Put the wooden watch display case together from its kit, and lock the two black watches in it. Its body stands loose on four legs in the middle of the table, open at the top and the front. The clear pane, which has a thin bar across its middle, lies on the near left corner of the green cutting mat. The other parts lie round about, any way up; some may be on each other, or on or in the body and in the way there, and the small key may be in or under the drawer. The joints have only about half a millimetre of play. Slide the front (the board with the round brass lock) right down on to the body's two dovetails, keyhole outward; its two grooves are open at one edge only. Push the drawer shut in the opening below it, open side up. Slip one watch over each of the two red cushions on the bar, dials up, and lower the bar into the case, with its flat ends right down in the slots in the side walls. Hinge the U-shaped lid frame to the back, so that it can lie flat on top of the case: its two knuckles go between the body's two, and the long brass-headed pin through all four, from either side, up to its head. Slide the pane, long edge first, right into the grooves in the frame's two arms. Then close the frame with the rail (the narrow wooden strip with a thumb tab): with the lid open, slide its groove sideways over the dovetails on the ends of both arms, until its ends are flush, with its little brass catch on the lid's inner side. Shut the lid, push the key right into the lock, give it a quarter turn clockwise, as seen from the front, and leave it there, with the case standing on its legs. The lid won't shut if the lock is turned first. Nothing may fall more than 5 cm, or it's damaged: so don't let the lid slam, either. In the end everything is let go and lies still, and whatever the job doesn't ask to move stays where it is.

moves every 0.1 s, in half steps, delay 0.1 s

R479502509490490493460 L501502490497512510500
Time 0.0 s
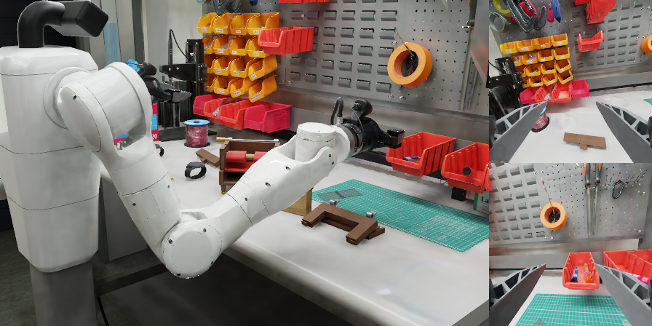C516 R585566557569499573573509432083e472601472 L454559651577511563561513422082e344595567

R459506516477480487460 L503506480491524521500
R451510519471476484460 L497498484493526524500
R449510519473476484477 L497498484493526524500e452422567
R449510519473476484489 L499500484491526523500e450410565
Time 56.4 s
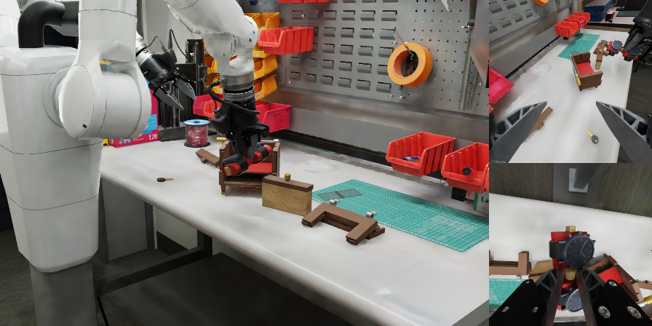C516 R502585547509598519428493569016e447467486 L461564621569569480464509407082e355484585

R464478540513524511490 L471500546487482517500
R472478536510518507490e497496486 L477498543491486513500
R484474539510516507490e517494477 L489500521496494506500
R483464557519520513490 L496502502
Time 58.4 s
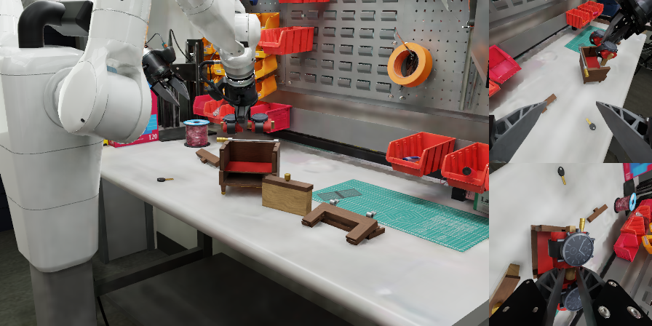C516 R503572589508584554506445583016e456471493 L456564629564575482473500404082e358484586

R504528508502506504490e523508509
R504522506e520506505
R500518506502502502490
R502516504500504502490
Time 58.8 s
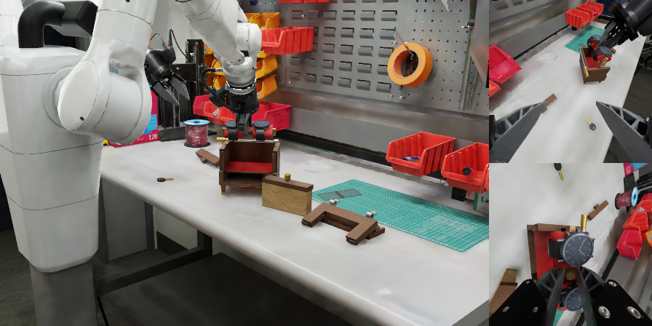C516 R504577590508583555510444583016e459472494 L456564629564575482473500404082e358484586

R502516504
R502514506502502502490
R502514506502504502490
R504510502
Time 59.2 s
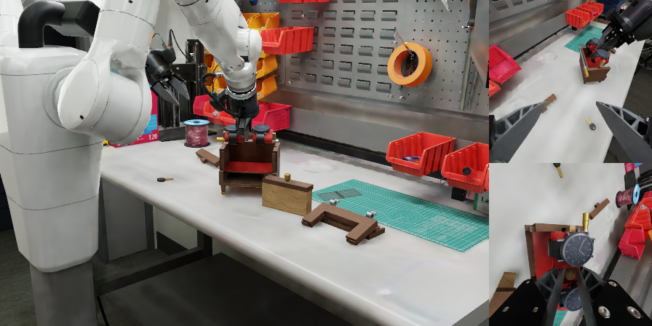C516 R504580591509583555512444582016e460473496 L456564629564575482473500404082e358484586

hold
hold
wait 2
R500504504502500498490
R498510504
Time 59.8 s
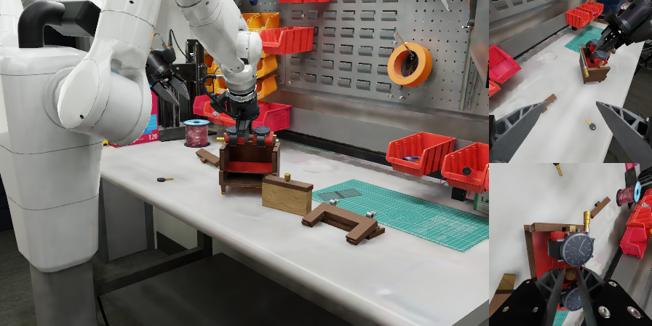C516 R504581591509583555513444582016e460474496 L456564629564575482473500404082e358484586

R496516500500502498490
R498512500
R496508500
R498508500
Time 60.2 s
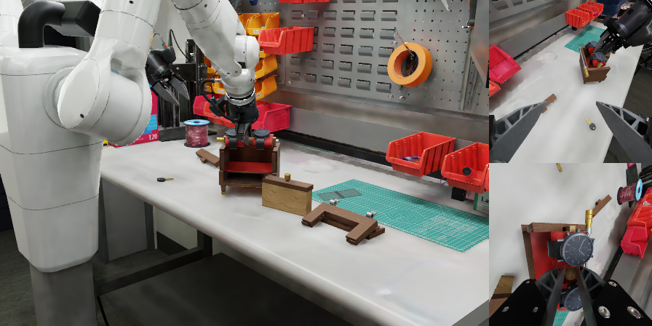C516 R504583592511582556513443581016e460474498 L456564629564575482473500404082e358484586

R498508498
R498508498e512502495
R502506498e514502493
R502504498
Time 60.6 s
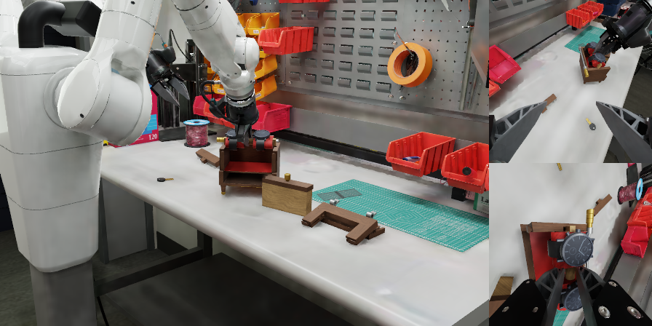C516 R504584592511582556513443581016e461475498 L456564629564575482473500404082e358484586

R504504496
R506504496
R504504496
R502502496
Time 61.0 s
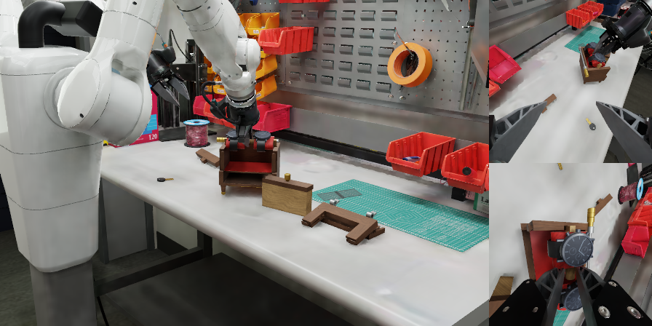C516 R505584592511582556513443581016e462475497 L456564629564575482473500404082e358484586

R500502494
R500502492
R500502494490500501490
R500502498482500501490
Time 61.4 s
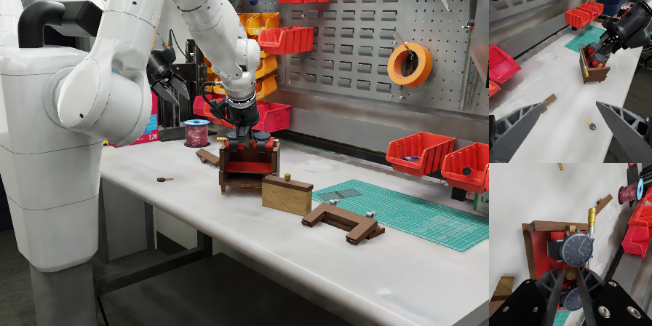C516 R505584591510583555514444582016e462475498 L456564629564575482473500404082e358484586

R500502502480500503490
R500502504480500503490
R500506504478500503490
R498510504476500503490e523524525
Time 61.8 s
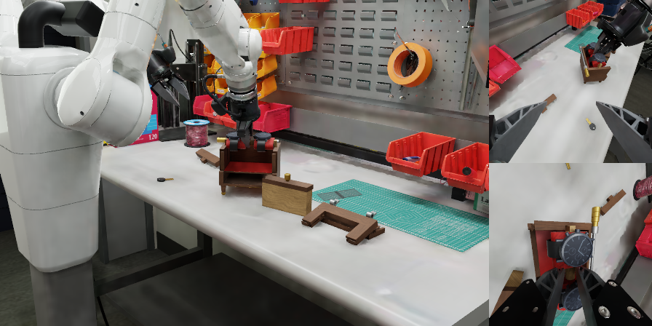C516 R505585590509590542515457589016e462477501 L456564629564575482473500404082e358484586

R498512504486500503490e525518513
R498514506
R500514502
R500514502
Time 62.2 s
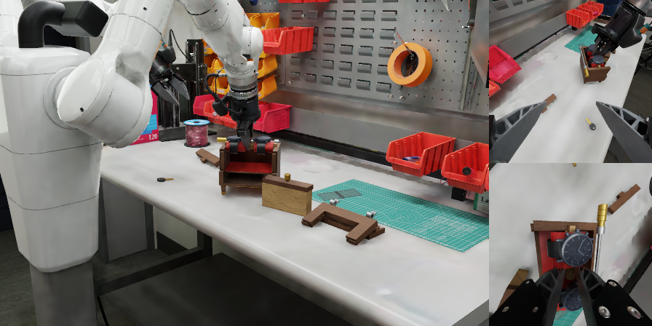C516 R505587591508594534516465592016e465480504 L456564629564575482473500404082e358484586

R500514500
R500514500
R500514500
R500516498e516504497
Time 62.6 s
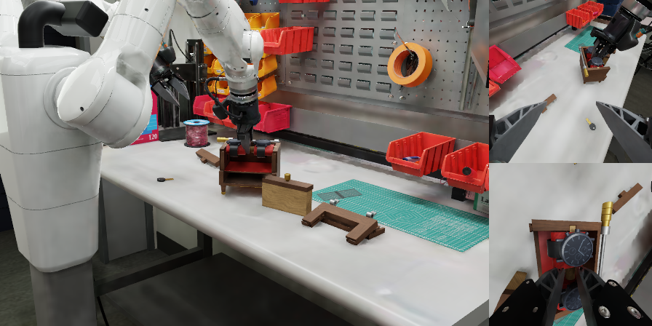C516 R505590591507594534516465592016e466481505 L456564629564575482473500404082e358484586

R500514498e516504495
R498514498
R498516498
R500516498
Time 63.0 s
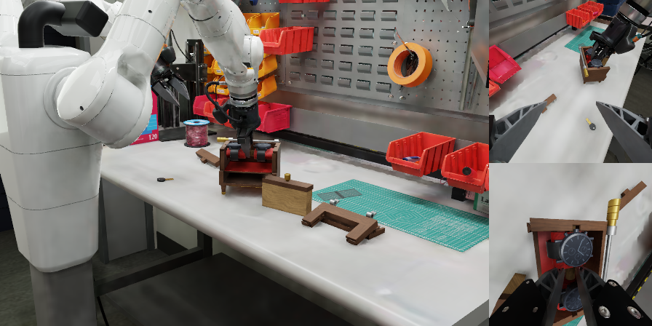C516 R505592591508594534516465592016e468482505 L456564629564575482473500404082e358484586

R500516498
R500516498
R500516498
R500510498
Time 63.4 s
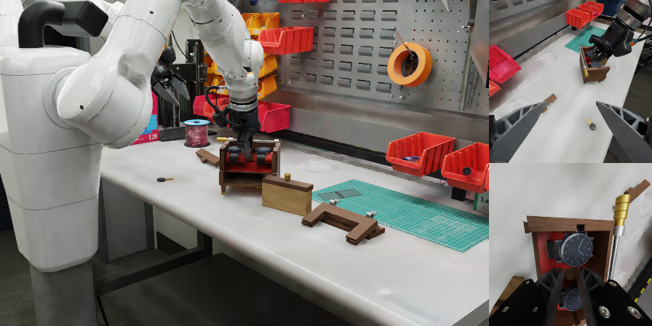C516 R505595591507594535516465592016e469483506 L456564629564575482473500404082e358484586

R500506498
R500506498
R500508496
R498508496
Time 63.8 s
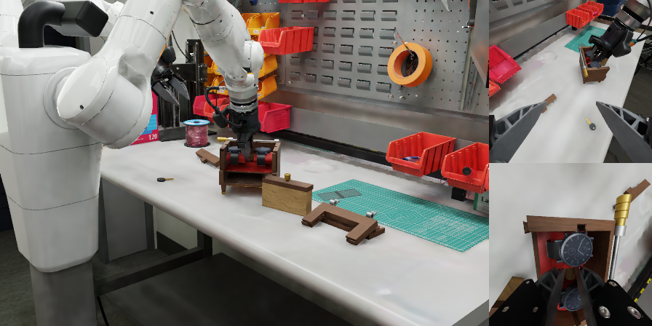C516 R505595592507593535516465592016e469483506 L456564629564575482473500404082e358484586

R500506496
R500506496
R500506496
R500502498500500500514
R500498500500500500510
R500498498498500500507
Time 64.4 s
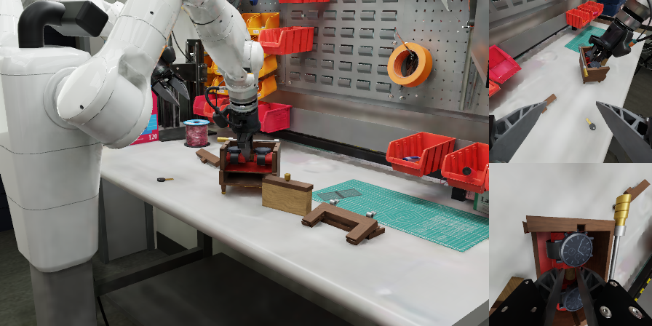C516 R505595592507593535516464592021e469483506 L456564629564575482473500404082e358484586

hold
R497476488
R493450476
R492434472
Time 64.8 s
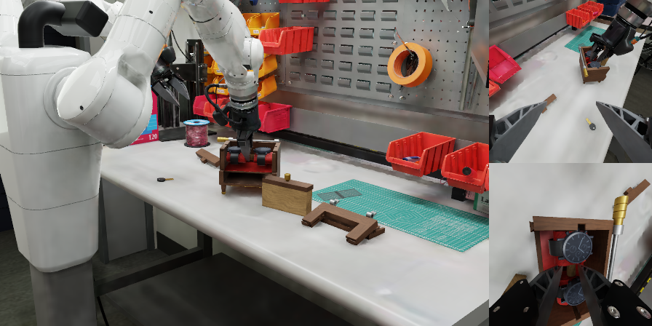C516 R505592590508594534516465592025e468482504 L456564629564575482473500404082e358484586

R492434472e497468448
R495462482e504482466
R498488494
R496504496
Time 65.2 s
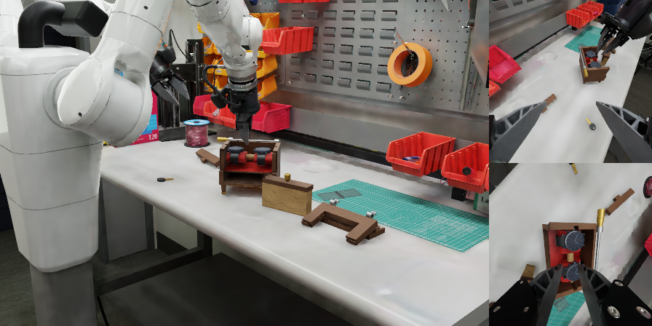C516 R504581586508594535516465592025e467477497 L456564629564575482473500404082e358484586

R498502498
hold
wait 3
R512496471502508506500 L521504479502504498461
R525492446507516512500 L540508458504508496461
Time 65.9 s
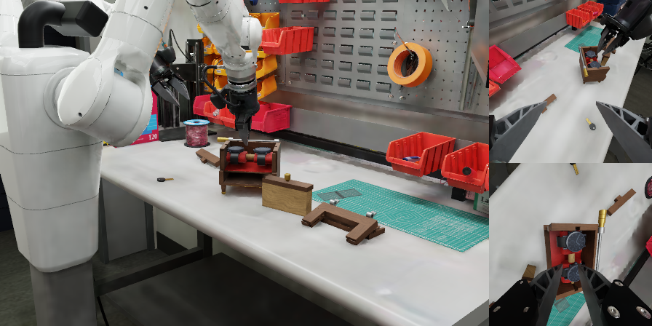C516 R504582585507594534517465592025e467476496 L457564629564574482473500404075e358484586

R536486434507522514500 L549510443504510496474
R520490459505512510500 L530508464502506500493
R520490461505512510500e523496455 L530508464502506500500
R525490446505518512500 L539510456504508498500e508504506
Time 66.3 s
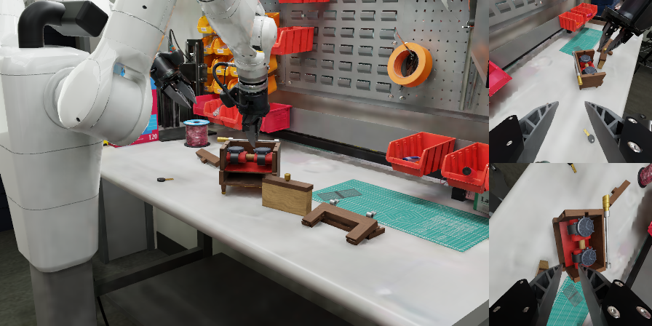C516 R509580575503593537529464588025e471474487 L464565621565574481469503405043e360483585

R534488434507522514500 L547512443504510496500e510504507
R520492461505512510500 L530508462500506498500
R520492461505512510500 L530510462500506498500
R525488448505518512500 L539512456504508498500
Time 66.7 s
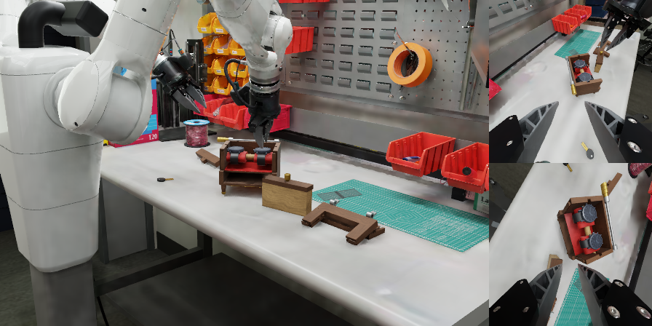C516 R514578565501592540542464583025e475473476 L472567613566573480465506407043e362483586

R534486434507522514500e522506427 L547512443504510498500
R520490461505514510500e519508449 L530508464502506498500
R520492459505512510500 L528510464502506498500e512504507
R525488446505516512500 L539512456504506498500
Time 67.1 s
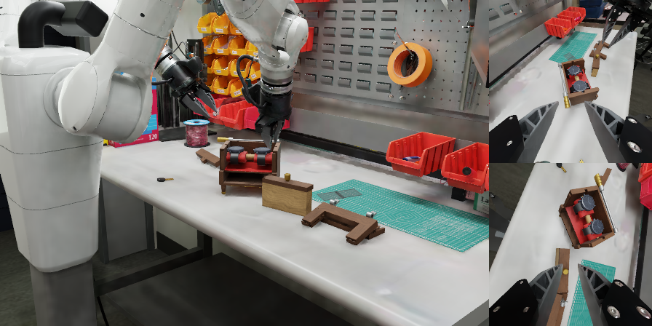C516 R518576555498590543554465577025e478474466 L479568605566572478461509409043e366482586

R534488434507522516500 L547512443502510498500
R522490463505514510500 L528508462502508498500
R522492461504514508500 L530508466502506498500
R525488448507518512500 L541510455504506498500
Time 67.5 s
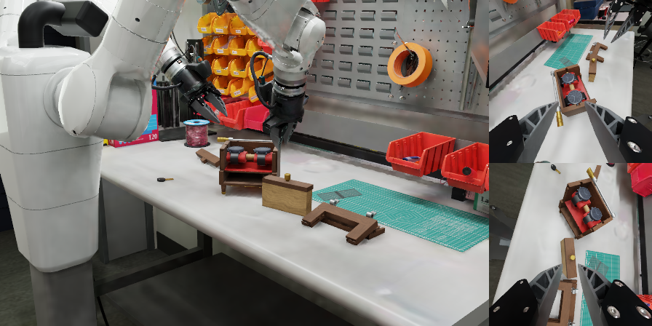C516 R524574544496589546565467569025e479476455 L487570597566571477457512411043e372482587

R532486434507522516500e508522431 L549514443504510496500
R522490461505512510500e507518455 L528510462502508498500e519508509
R524490463506512508500 L526512464502506500500e519510509
R527488448507518512500 L539512456502506498500
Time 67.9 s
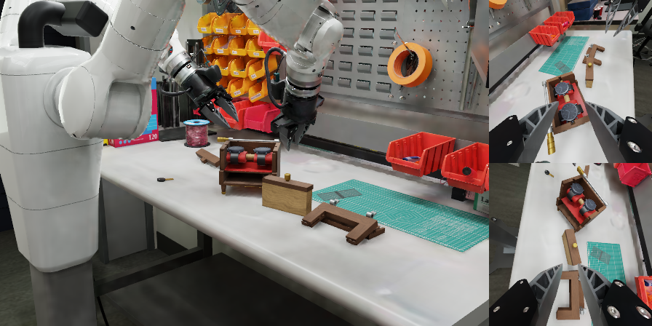C516 R528573535494587549574471561025e480479447 L494572589566571475453514413043e377483587

R534486436507522514500 L549516443502508496500
R524490461504514508500 L530510466502506498500
R524490461504514508500 L528512466502506498500
R527488446505518514500 L540516460504506498500
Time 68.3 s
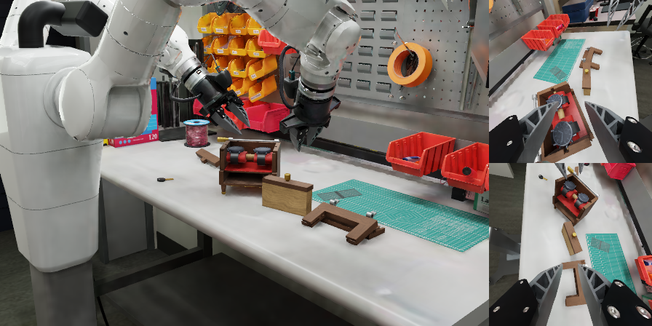C516 R533571525493585553582475551025e479481440 L501574581567570474449517415043e383484587

R536486436507522516500e501526454 L545522445504510498500
R526490460504514508500e500518468 L528512466502506498500
R524490461504514508500 L528514466502506498500
R527488446507518512500 L540518460504506496500
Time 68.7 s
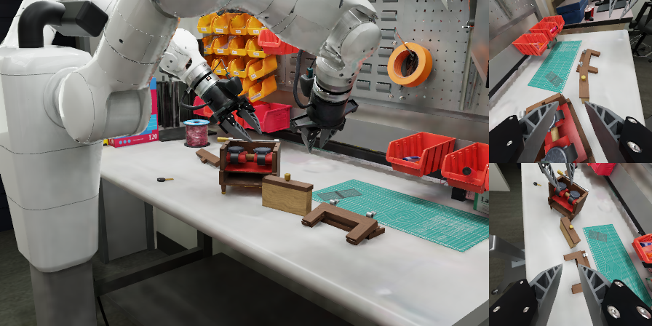C516 R538569515492582556589481541025e479485434 L508577573567569473446520418043e391485586

R536488434507522514500 L547524445502508496500e548522501
R524492461504514508500 L528516466e526518506
R526490460504514508500 L528518466502506500500
R527488446507518512500 L538522460504508498500
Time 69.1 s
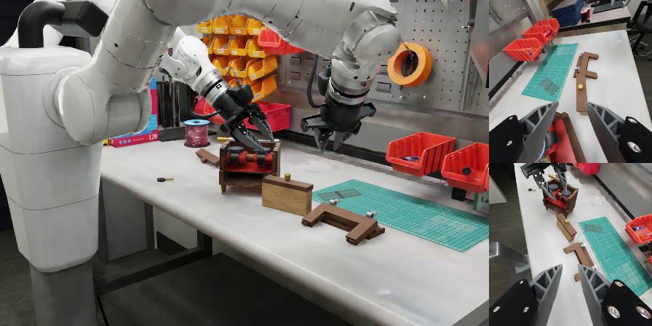C516 R543567504492579560595488529025e479487429 L516581565567568471443522421043e399488585

R536488434507522514500 L545526447504510498500
R524492461504514508500 L528516468
R526492458504514508500 L528516466502504498500
R529488446507518514500 L540520460504506496500
